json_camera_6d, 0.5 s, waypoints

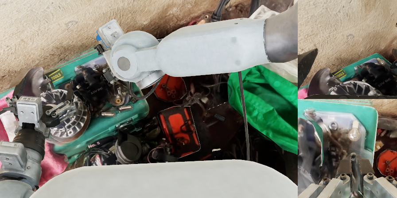R -82 -69 1052, -20 4 98, 82 -55 19, 8. L -220 -45 898, 9 -81 57, 100 8 -5, 101. Camera 1207, 0 -32 -95
{"right": {"position": [-0.082, -0.069, 1.052], "rotation": [-0.542, -0.837, -0.073, 0.817, -0.545, 0.187], "gripper": 0.008}, "left": {"position": [-0.220, -0.045, 0.898], "rotation": [0.006, -0.576, -0.817, 0.996, 0.081, -0.049], "gripper": 0.101}}

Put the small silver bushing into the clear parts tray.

{"right": {"position": [-0.084, -0.066, 1.064], "rotation": [-0.542, -0.837, -0.075, 0.816, -0.546, 0.189], "gripper": 0.003}, "left": {"position": [-0.220, -0.045, 0.898], "rotation": [0.006, -0.576, -0.817, 0.996, 0.081, -0.049], "gripper": 0.101}}
